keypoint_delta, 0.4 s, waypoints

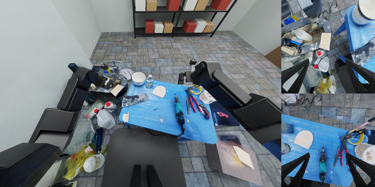R 304 416 323, -1 97 26, 100 1 -1, 99. L -246 456 345, 16 93 34, 90 0 -43, 99. Base. Camera 568, 0 87 50, 100 0 0

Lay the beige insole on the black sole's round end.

R368570486516505513502507435 L500500500
